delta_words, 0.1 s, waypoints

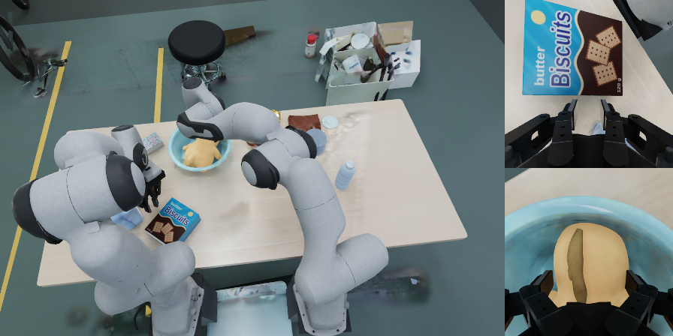R -227 1116 778, 0 100 -1, 94 0 -34, 85. L -403 1077 442, 8 89 -44, -52 -34 -78, 28. Camera 1176, -2 87 49, 100 2 0

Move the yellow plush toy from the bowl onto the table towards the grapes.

R left 1 down 15 away 1 tipaway 0 open 1 L right 0 tipaway 0 close 1
